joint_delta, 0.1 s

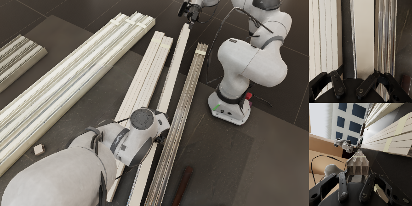R joints 85 -88 -110 -77 -15 60 -43, 375 -689 147, -27 95 -14, 30 -5 -95, 64. L joints -37 20 -28 -136 24 159 -12, 197 -52 59, 3 -13 -99, -96 -27 0, 88. Camera 39 135 886, 27 -38 -88, -82 -57 0

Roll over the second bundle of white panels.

R487428578524443462136460 L504497499498501504501499
